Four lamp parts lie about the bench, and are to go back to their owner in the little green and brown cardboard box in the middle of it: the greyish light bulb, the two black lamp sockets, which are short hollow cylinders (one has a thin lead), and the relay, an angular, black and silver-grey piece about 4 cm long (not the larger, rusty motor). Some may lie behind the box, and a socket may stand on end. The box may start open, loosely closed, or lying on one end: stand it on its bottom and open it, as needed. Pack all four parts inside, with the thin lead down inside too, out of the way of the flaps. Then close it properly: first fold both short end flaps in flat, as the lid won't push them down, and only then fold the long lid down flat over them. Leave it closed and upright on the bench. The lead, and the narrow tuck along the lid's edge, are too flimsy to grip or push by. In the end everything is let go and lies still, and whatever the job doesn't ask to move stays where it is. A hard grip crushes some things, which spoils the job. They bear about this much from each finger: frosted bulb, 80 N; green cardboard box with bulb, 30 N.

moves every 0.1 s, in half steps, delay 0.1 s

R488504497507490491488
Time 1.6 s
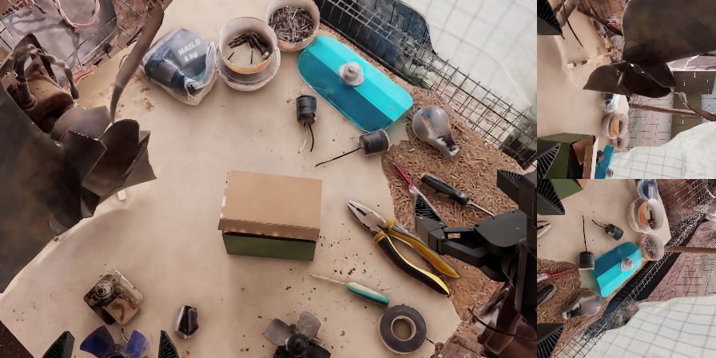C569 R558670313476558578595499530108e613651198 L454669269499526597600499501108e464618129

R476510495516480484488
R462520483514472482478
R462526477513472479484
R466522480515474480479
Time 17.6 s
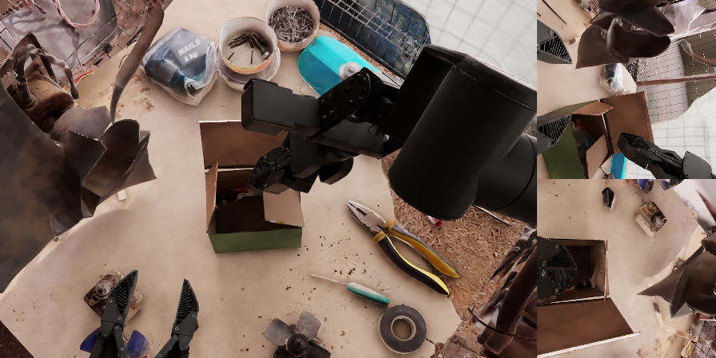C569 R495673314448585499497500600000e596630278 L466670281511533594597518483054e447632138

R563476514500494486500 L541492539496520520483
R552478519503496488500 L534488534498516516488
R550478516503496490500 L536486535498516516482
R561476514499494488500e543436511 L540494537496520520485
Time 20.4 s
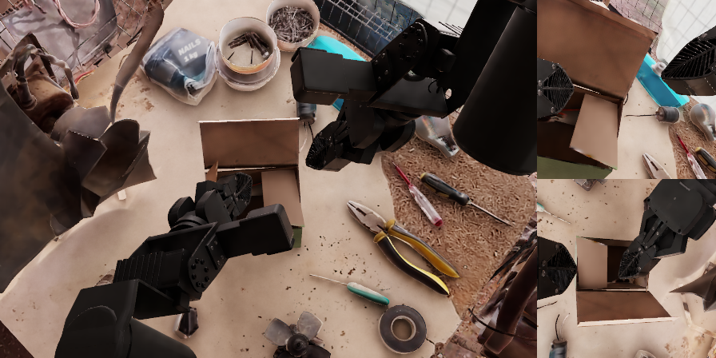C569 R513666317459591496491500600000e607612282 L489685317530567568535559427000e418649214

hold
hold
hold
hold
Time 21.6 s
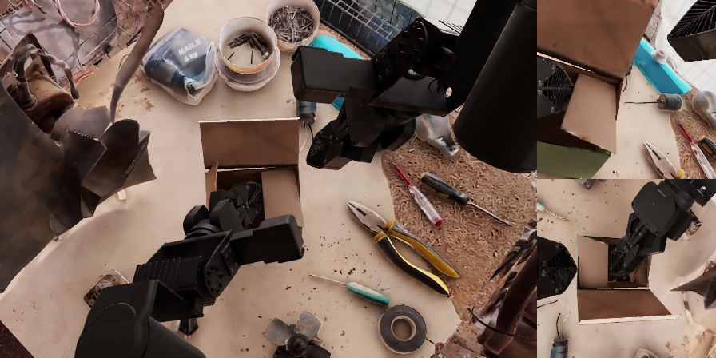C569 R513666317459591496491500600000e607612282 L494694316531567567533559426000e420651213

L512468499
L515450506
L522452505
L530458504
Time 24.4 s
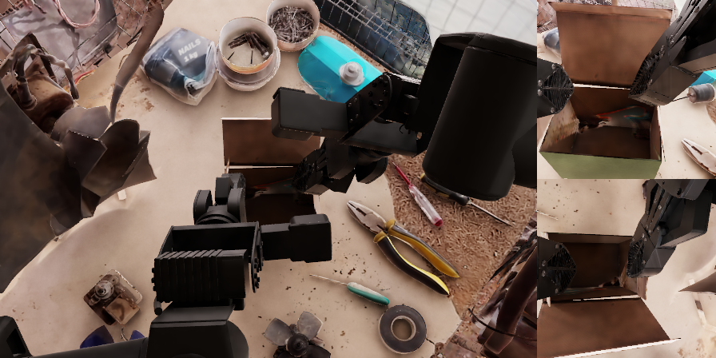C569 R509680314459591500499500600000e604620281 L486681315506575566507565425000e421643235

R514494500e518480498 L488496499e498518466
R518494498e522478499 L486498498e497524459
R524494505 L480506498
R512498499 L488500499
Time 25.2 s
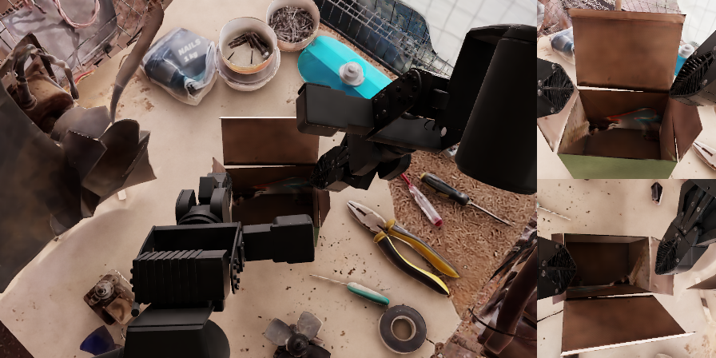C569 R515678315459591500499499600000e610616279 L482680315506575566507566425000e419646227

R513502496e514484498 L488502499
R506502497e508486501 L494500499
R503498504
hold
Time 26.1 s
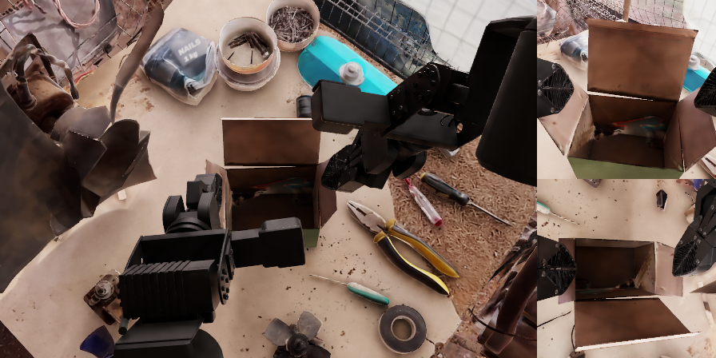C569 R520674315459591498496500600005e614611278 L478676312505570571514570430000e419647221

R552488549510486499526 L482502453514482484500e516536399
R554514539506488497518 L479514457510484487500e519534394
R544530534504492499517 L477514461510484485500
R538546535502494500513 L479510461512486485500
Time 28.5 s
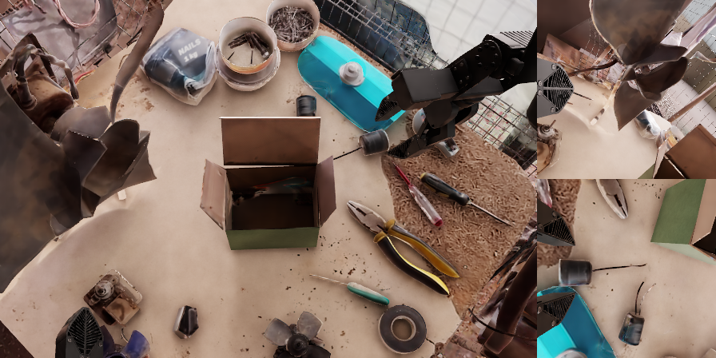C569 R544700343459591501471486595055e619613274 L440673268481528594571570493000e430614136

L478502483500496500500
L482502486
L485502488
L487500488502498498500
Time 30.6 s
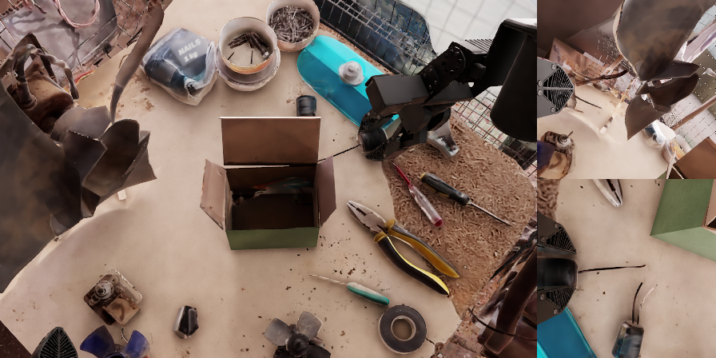C569 R539711344460592494469493595036e609619279 L433673263479526594572569496000e432608133

R502502500500500500486
R510458497500500498490
R517416496500500496490
R516390500504498497490
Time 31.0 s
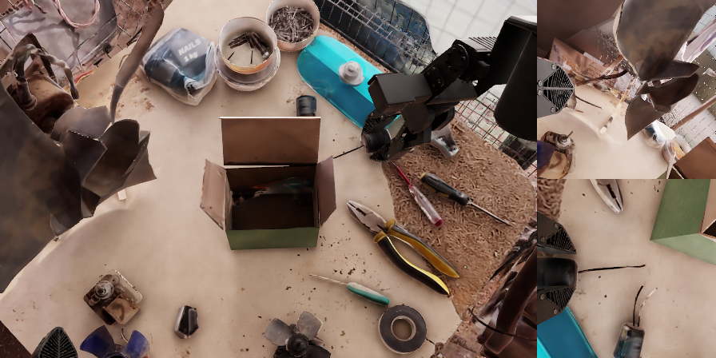C569 R541704342462592493470495595036e612615278 L433673263479526594572569496000e432608133

R514388498505498495490
R515388494505498495490
R511386493505496495490
R504388486505496493490
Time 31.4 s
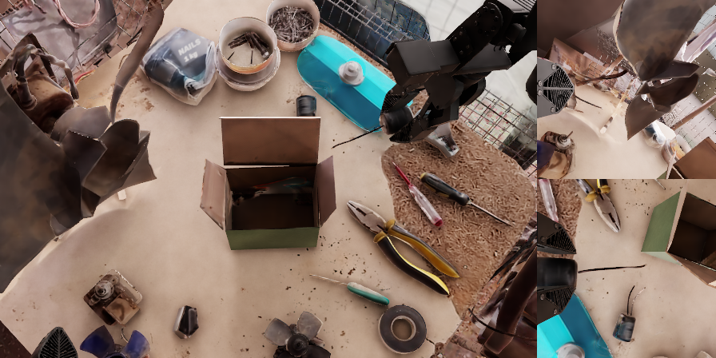C569 R544685341466594494468495595036e618607277 L433673263479526594572569496000e432608133

R494390483505496493490e512470497
R477394475505496493490e501474504
R463402469505496493490
R447412459505494491490
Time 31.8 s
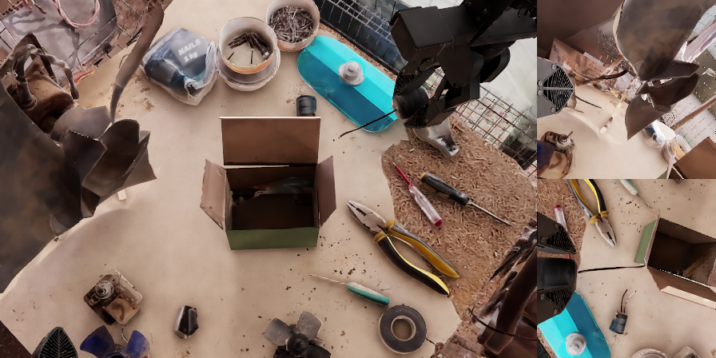C569 R542663335474596495467496594036e619600278 L433673263479526594572569496000e432608133

R435422456505494491490
R431452455503492490490
R434478460503494490490
R440490462503494490490
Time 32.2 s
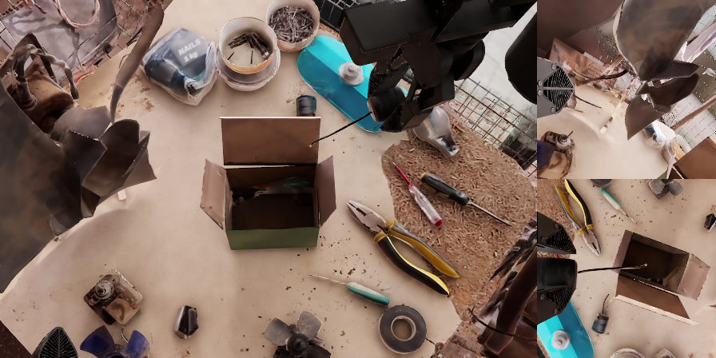C569 R529653326481598497464496593036e611595283 L433673263479526594572569496000e432608133

R445512469503494488490
R447534475503494488490
R451542474501494490490
R456548480501496490490
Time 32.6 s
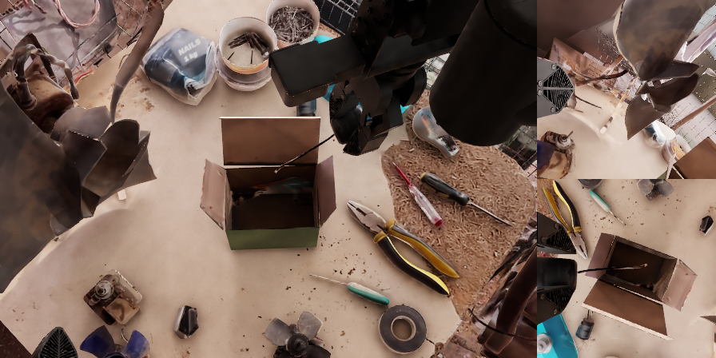C569 R520657321488599498461497592036e602595288 L433673263479526594572569496000e432608133

R461556487501498490490
R467556486501496492490
R481534492
R485528494500500496490
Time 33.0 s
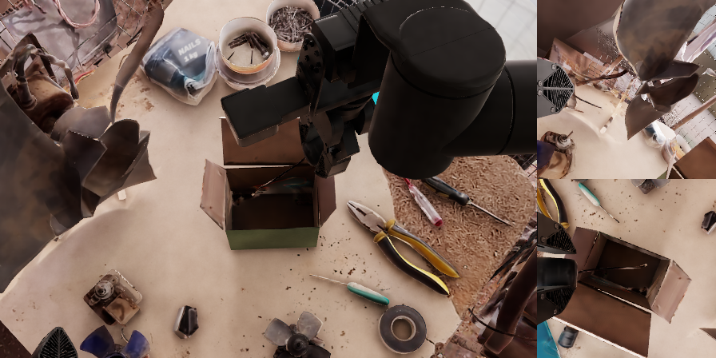C569 R513667318494600499459498591036e592598291 L433673263479526594572569496000e432608133

R482528496501500494490
R481528492
R486522496500498496490
R490518497
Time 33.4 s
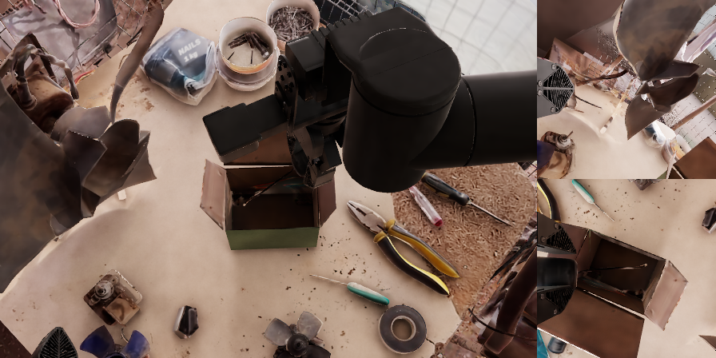C569 R509673317498600499459499591036e586600292 L433673263479526594572569496000e432608133

R492514497
R492512499
R492512499500500498490
R492512497
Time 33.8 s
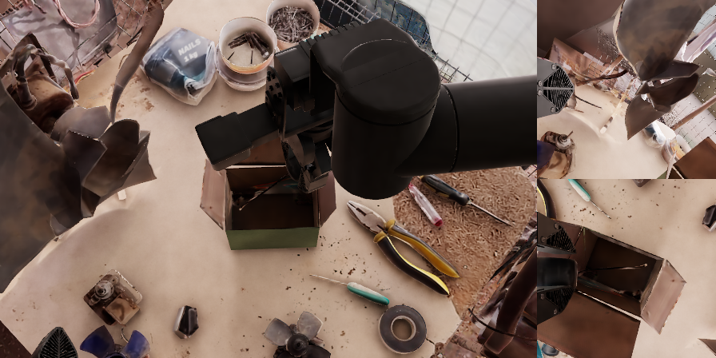C569 R508675317499600500458500591036e584601292 L433673263479526594572569496000e432608133

R492512499
R496508500502500498490
Re494492501
hold
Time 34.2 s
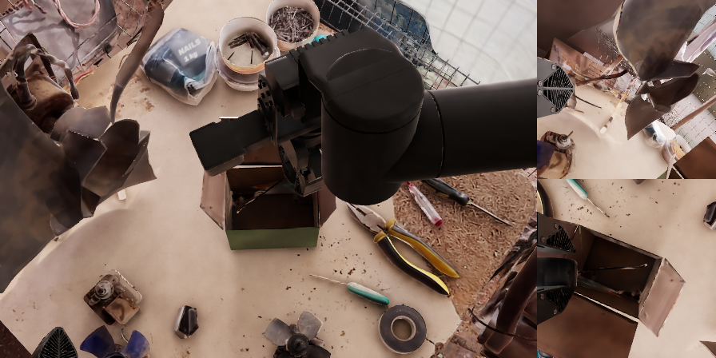C569 R507677316500600500459500591036e582602292 L433673263479526594572569496000e432608133

R498496502
hold
hold
R496528498498492500490
R494558497498486500490
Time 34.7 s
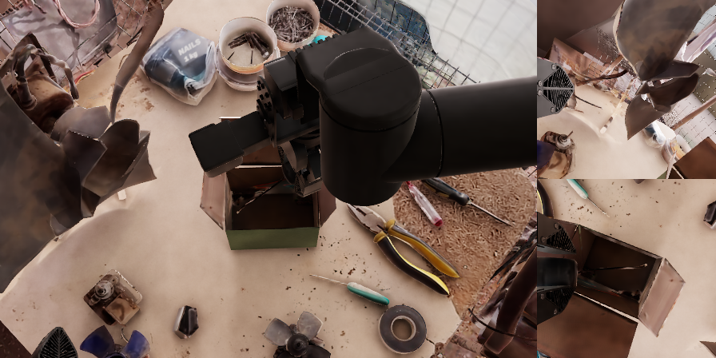C569 R506678317499600501456499590036e582602292 L433673263479526594572569496000e432608133

R500560496498492498490
R499536492498482498490
R493520491498468498490
R497516494500466496490
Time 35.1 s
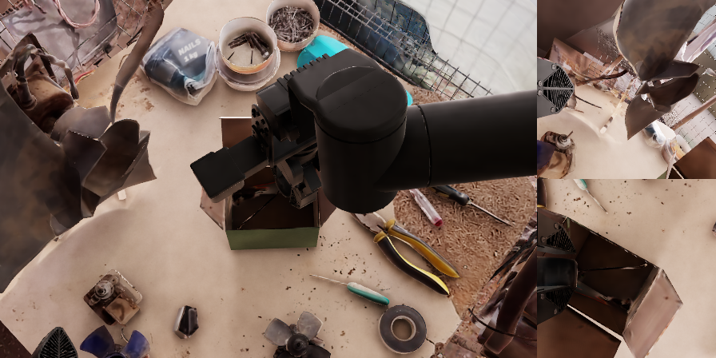C569 R504687314500600499442501581036e582605292 L433673263479526594572569496000e432608133

R499512496500466496490
R499512494499466494490
R500512496499466494490
R497524496499466492490
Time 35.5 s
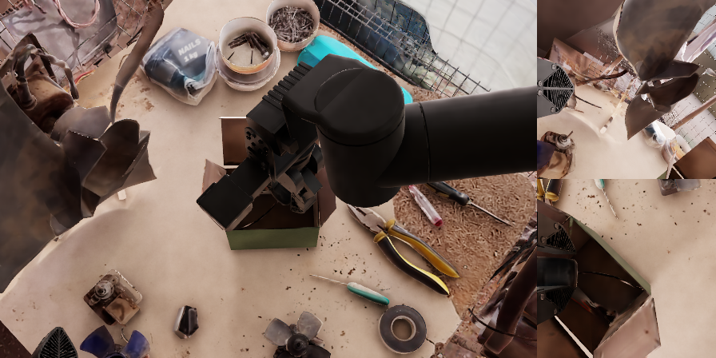C569 R503689313503600499425503566036e581603292 L433673263479526594572569496000e432608133

R496536500500468486490
R500546500499480488490
R504544502501492494490
R506542501499498496490
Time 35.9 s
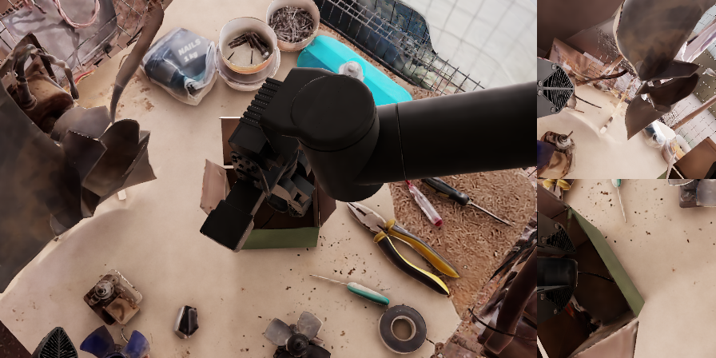C569 R503698312510599501414509550036e576604292 L433673263479526594572569496000e432608133

R502528498
R502522500
R504520500
R504520499
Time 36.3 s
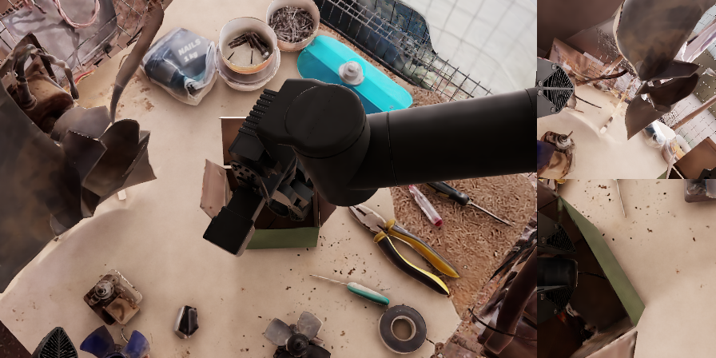C569 R503702312511599500414510550036e575607292 L433673263479526594572569496000e432608133

R502518500
R502516500
R504516500
R502516500
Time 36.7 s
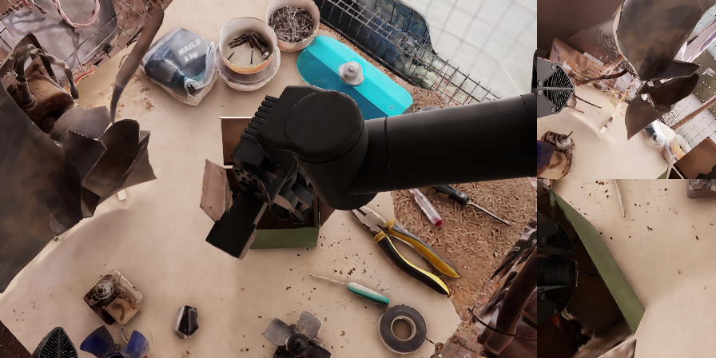C569 R503705312511599500414510549036e575608292 L433673263479526594572569496000e432608133

R502512500
R502506500500498500514
R502504500500500500509e502512496
R502502502500500500506e502512496
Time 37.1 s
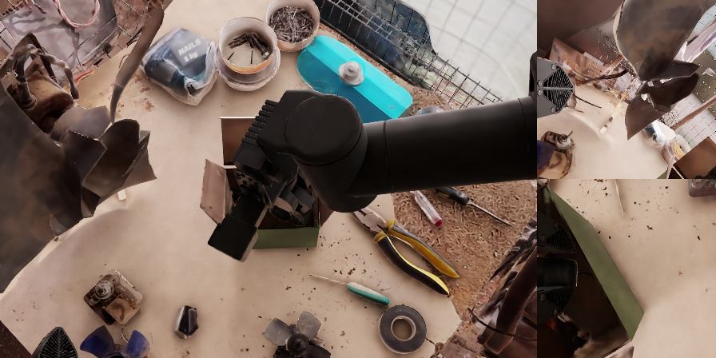C569 R504707312512599500413510549040e575609291 L433673263479526594572569496000e432608133

hold
hold
hold
hold
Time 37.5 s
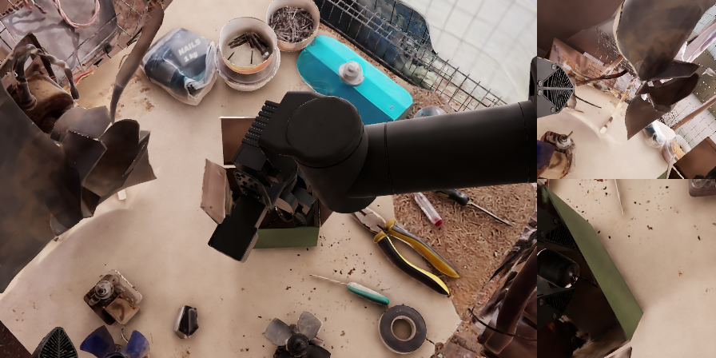C569 R504707312512599500413510549044e575610291 L433673263479526594572569496000e432608133

hold
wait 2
R496456500
R490410501
R479398504504490502500
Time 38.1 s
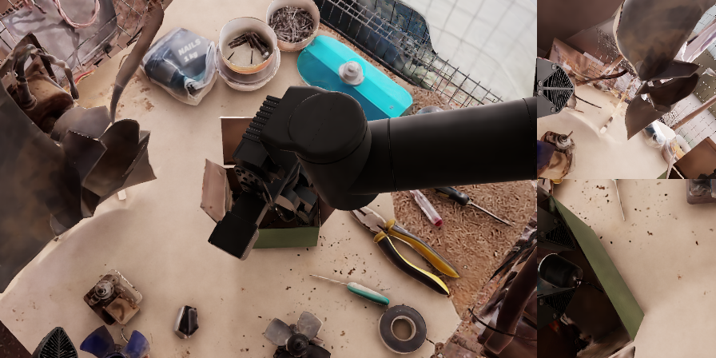C569 R504699312512599499414511549044e576607292 L433673263479526594572569496000e432608133

R482414500503482504500
R489448493503472504500
R491472491503466504500
R492488487501464504506
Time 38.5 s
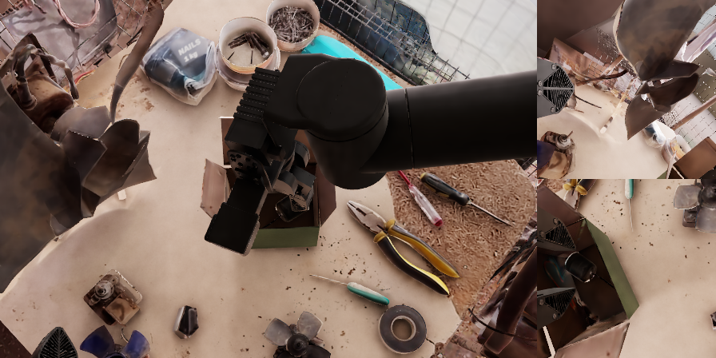C569 R501687311510599503407508535044e578600293 L433673263479526594572569496000e432608133

R491492489503462504506
R492496487504462502506
R492496483502464502500
R488496480501464504500
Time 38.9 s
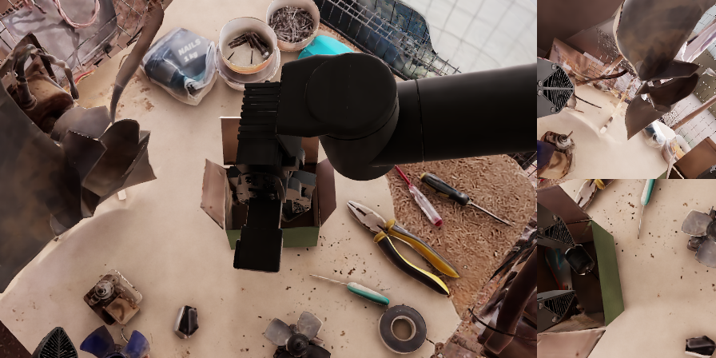C569 R499686307505600507400505505050e580597293 L433673263479526594572569496000e432608133

R486498480503464504500
R483500474503464504506
R478502467501462504505
R473502460502462502506
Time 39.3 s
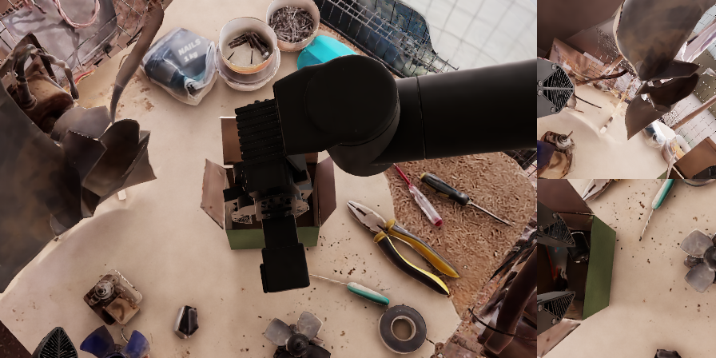C569 R495686302499600509403501478054e579596293 L433673263479526594572569496000e432608133

R473504460504462502500e480508500
R469506456503462504505e480512500
R464508449499464506500
R464508449501462504500
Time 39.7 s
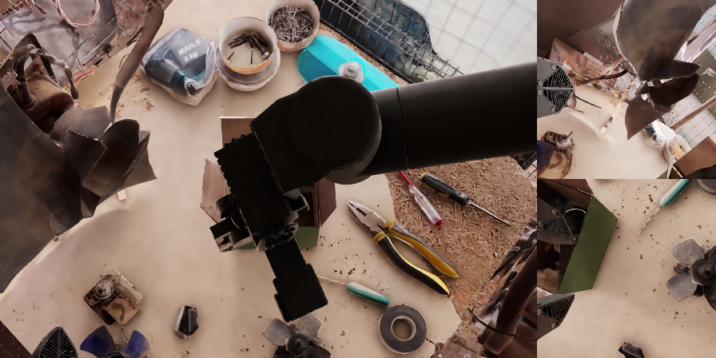C569 R490687295495599511410500455059e575597293 L433673263479526594572569496000e432608133

R467510458501462504500
R471514460501462504500
R474514467504464502500
R474516467502462502500
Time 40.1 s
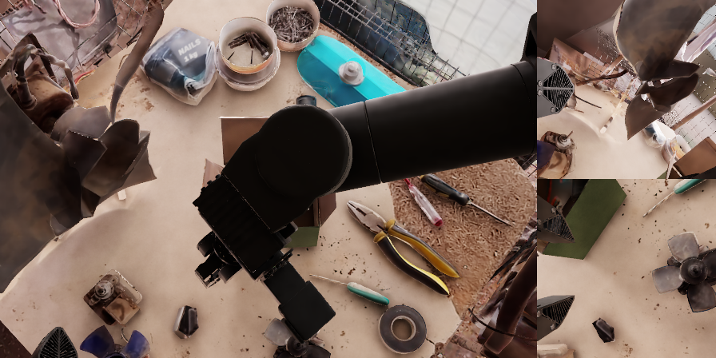C569 R483689286488599510429498430060e568598293 L433673263479526594572569496000e432608133

R474516469502462502500e470518494
R477518473504464502500e472522495
R474518467499464506500
R475518471500464504500
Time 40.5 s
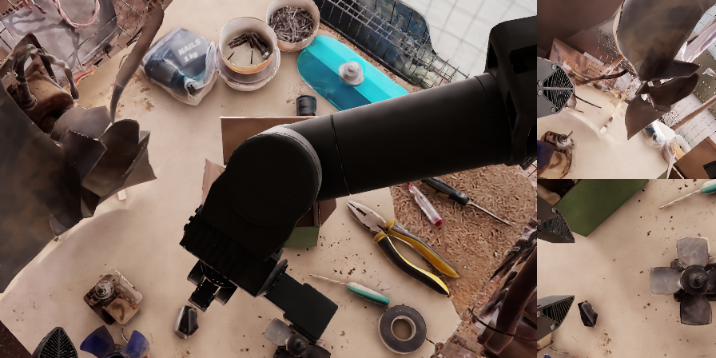C569 R479692281484598508448499415060e562599292 L433673263479526594572569496000e432608133

R477518475501464504500
R479520475501462504500
R481522475502464502500e473522491
R488512484502480502500e485524492
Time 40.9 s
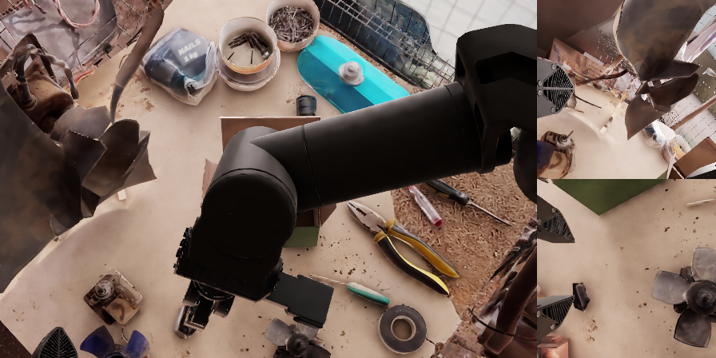C569 R475697277479598505473499404060e557600291 L433673263479526594572569496000e432608133

R487510478498482502500
R486512480500476502500
R484510482502478502500
R494506487500488502500
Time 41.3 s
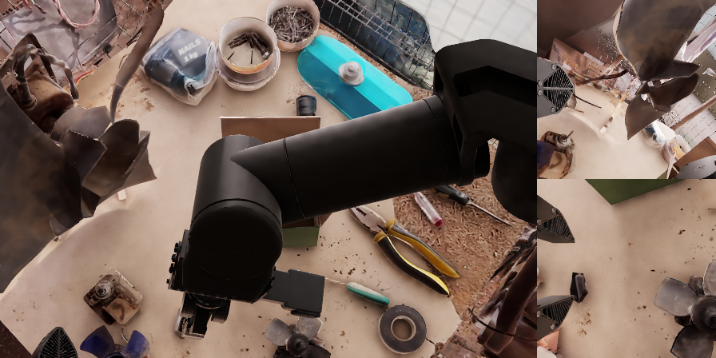C569 R472699274477597502488499401060e553603290 L433673263479526594572569496000e432608133

R496506487500488500500e497516496
R496508487500486500500e495520495
R488508482498486502500
R490508485500486502500
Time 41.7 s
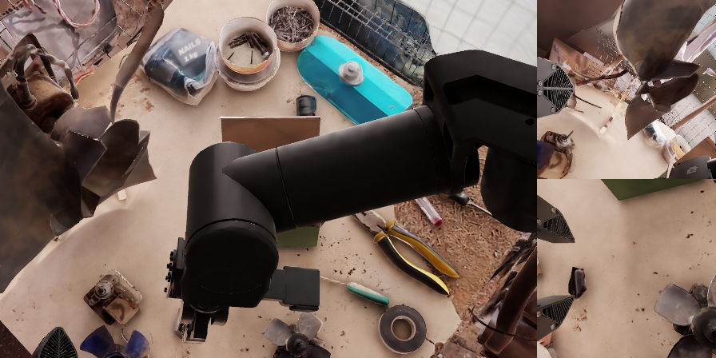C569 R471701272476597500499500400060e552606289 L433673263479526594572569496000e432608133

R492508487500486502500
R492504483498490502500
R496500487
R495498489
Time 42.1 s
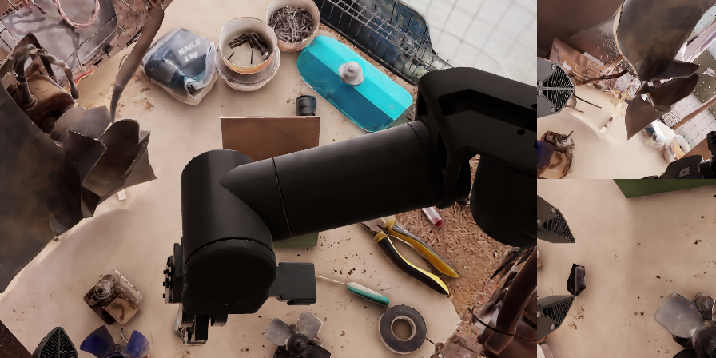C569 R470702271476597500505501400060e551610288 L433673263479526594572569496000e432608133

R497498494
R497500494
R499500494
Re498490502
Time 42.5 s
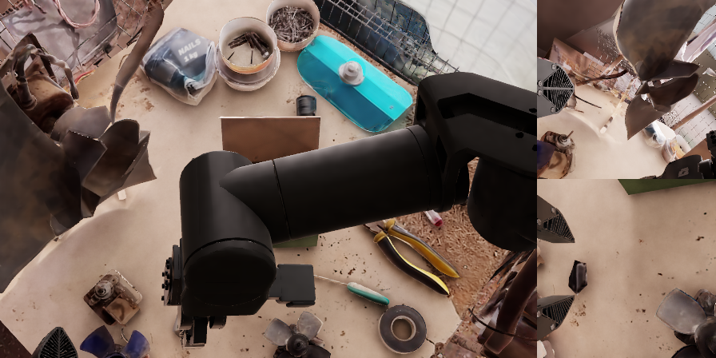C569 R470702271476597499506500400060e551611287 L433673263479526594572569496000e432608133

Re498488504
hold
hold
hold
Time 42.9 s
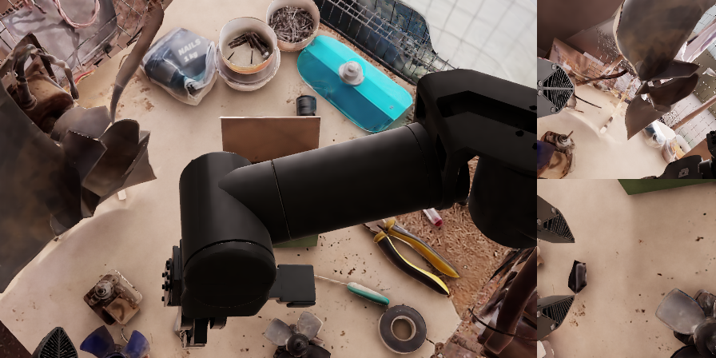C569 R470702270476597499506500400060e551610287 L433673263479526594572569496000e432608133

hold
hold
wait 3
R491528493499500510500
R482556484498500518500
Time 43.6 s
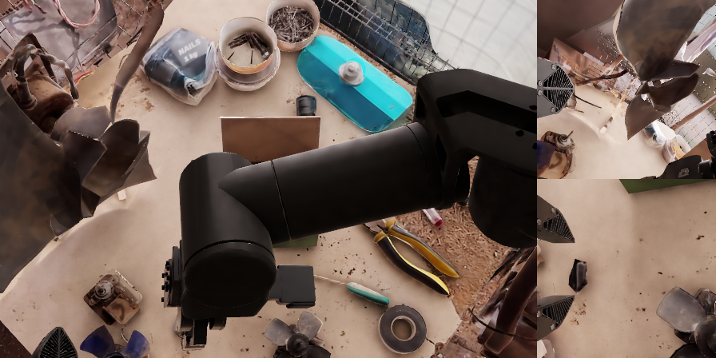C569 R468702270474596499506501400060e552611287 L433673263479526594572569496000e432608133

R498554480497500512500
R502536486
R496526498
R498518502500500500470
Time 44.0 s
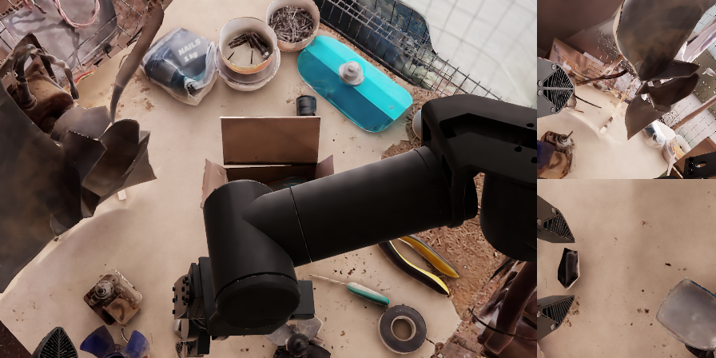C569 R466711268466594498507500400060e555617286 L433673263479526594572569496000e432608133

R500508500500500500470
R500502502500502500478
R502502502500502500485
R502502502500500500485
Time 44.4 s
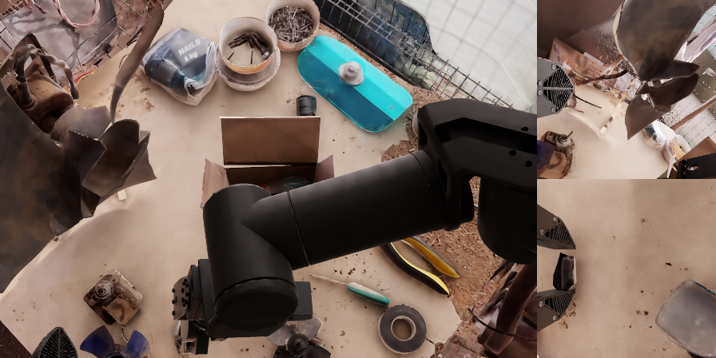C569 R466712268466594498507500400046e555617286 L433673263479526594572569496000e432608133

R502502502500500500485
R515458508500494498490e511482509
R526416515502486496490
R526392531504476497490
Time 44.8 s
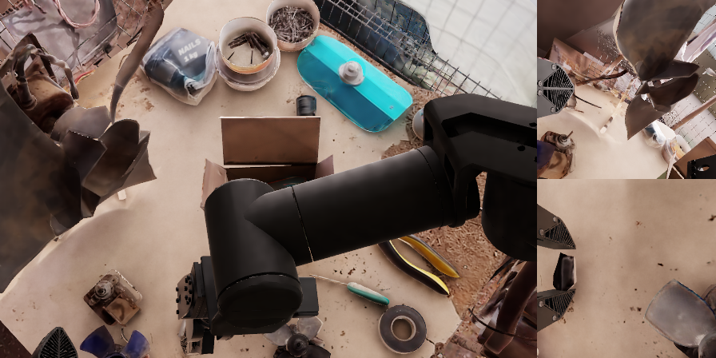C569 R470705268469595496512499401046e557612288 L433673263479526594572569496000e432608133

R533396540507468495490
R536412549509466495490
R535426547509464495490
R537448543509464493490
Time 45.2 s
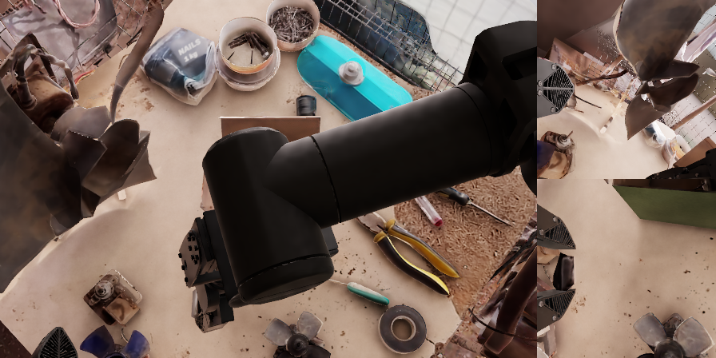C569 R477687275474596491536501407046e560596292 L433673263479526594572569496000e432608133

R535462543509464493490
R535476541509464491490
R535482541509466491490
R536490539507464491490
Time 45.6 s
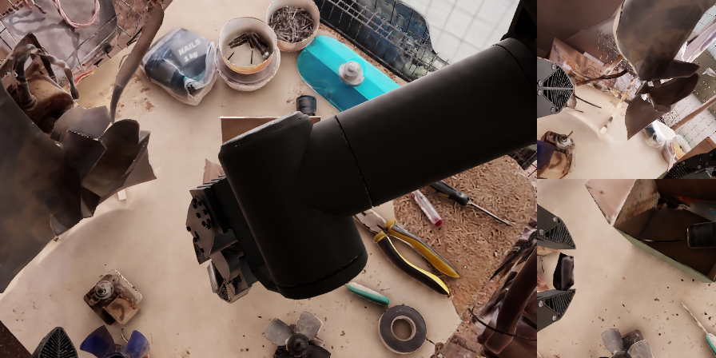C569 R483682281481598490557502418046e563583293 L433673263479526594572569496000e432608133

R535494541507464491490
R533498540507466491490e516482500
R531498540507466493490e516492500
R528502536505466493490
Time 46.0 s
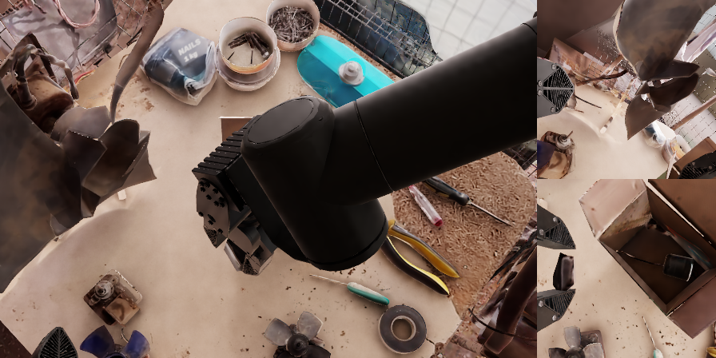C569 R489681289490599490578502437046e565577292 L433673263479526594572569496000e432608133

R530502538505466491490
R525500539507466491490
R524502537507466493490
R522502535505466493490e508512503
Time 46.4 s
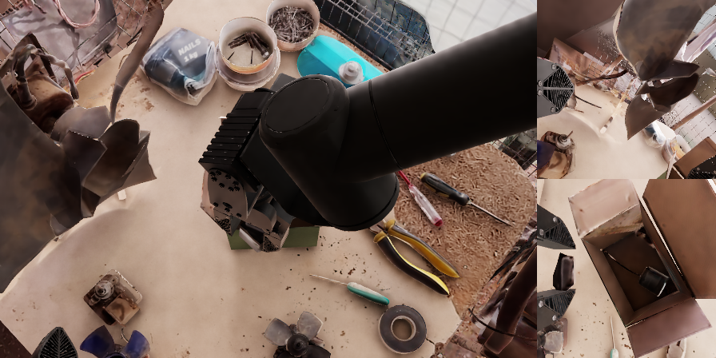C569 R494681295498600492592499460046e567575292 L433673263479526594572569496000e432608133

R524504535505466491490e508516503
R510504519502482496490
R508504517502484496490
R512504520503478494490
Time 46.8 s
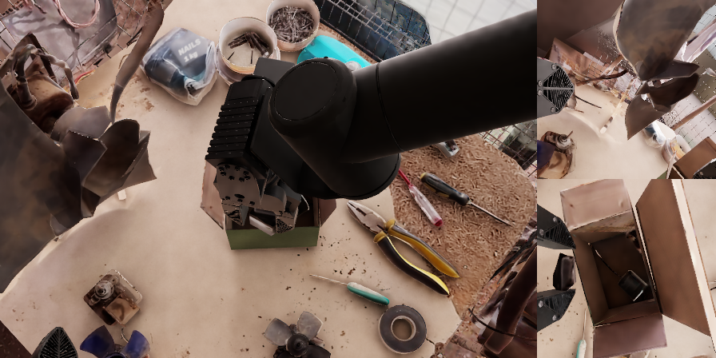C569 R497682301504600495598496480046e568576292 L433673263479526594572569496000e432608133

R511504522503480494490
R506502513502488496490
R505502511502490498490
R507502511502488496490
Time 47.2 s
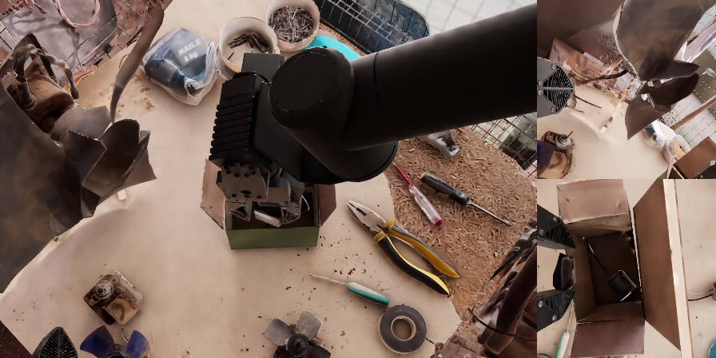C569 R499683303507600497600493493046e566576292 L433673263479526594572569496000e432608133

R508500515502488496490
R506500515502486496490
R508502515504486497490
R505500511502492498490e488486497
